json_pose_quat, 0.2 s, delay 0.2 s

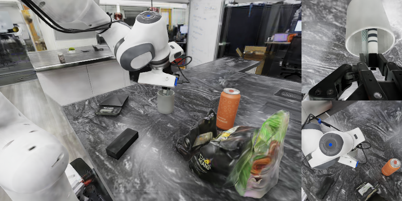R 545 0 122, 53 20 -82, -33 94 2, 26. Camera 11 -383 385, 66 60 -45, 66 -75 -4
{"arm": {"position": [0.545, 0.000, 0.122], "rotation": [0.292, -0.157, 0.942, 0.059], "gripper": 0.026}}

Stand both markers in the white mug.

{"arm": {"position": [0.554, 0.002, 0.124], "rotation": [0.295, -0.168, 0.939, 0.054], "gripper": 0.000}}
